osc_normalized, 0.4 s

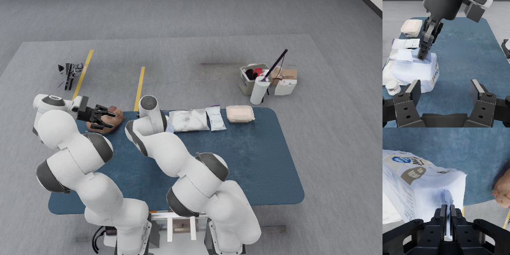R 514 183 287, 39 19 -90, 4 97 23, 4. L 448 353 369, 4 -87 -50, -100 -4 0, 59. Camera -199 -46 1258, 56 -1 -83, -1 -100 1

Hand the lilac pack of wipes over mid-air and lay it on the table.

[-0.041, 0.129, 0.110, -0.114, -0.017, 0.448, 1.00, 0.000, 0.000, 0.000, 0.000, 0.000, 0.000, -0.39]
